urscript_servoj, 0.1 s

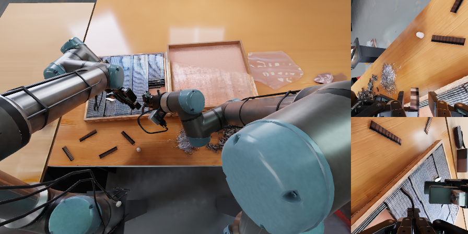R joints 116 -67 129 -192 -68 66, 427 156 99, 37 60 -71, 37 61 70, 4. L joints 80 -77 116 -109 -130 27, 407 199 117, -38 -58 -72, 34 64 -69, 42. Camera 48 24 787, 42 1 -91, -1 -100 -2
servoj([2.0222, -1.1690, 2.2461, -3.3443, -1.1858, 1.1481]) # right
rq_move(245) # right
servoj([1.3916, -1.3432, 2.0310, -1.9037, -2.2640, 0.4689]) # left
rq_move(132) # left

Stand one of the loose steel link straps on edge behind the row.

rq_move(255) # right
servoj([1.3376, -1.3931, 2.0913, -1.9520, -2.1829, 0.2555]) # left
rq_move(133) # left
